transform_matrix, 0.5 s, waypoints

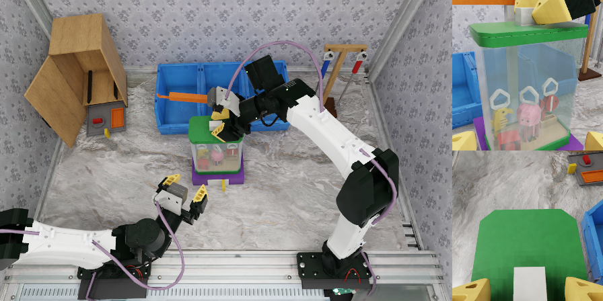R 305 22 265, -1 82 -58, 100 2 1, 45. L 168 88 204, 91 -43 0, -43 -91 0, 64. Camera -153 -5 943, 49 0 -87, 0 -100 0
right matrix: -0.023 1.000 -0.014 0.305 0.578 0.025 0.816 0.022 0.816 0.011 -0.578 0.265; gripper: 0.045
left matrix: -0.001 -0.425 0.905 0.168 0.006 -0.905 -0.425 0.088 1.000 0.005 0.003 0.204; gripper: 0.064

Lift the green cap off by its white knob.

right matrix: -0.016 1.000 -0.020 0.304 0.573 0.026 0.819 0.022 0.819 0.002 -0.573 0.264; gripper: 0.030
left matrix: -0.001 -0.425 0.905 0.168 0.008 -0.905 -0.425 0.088 1.000 0.007 0.004 0.204
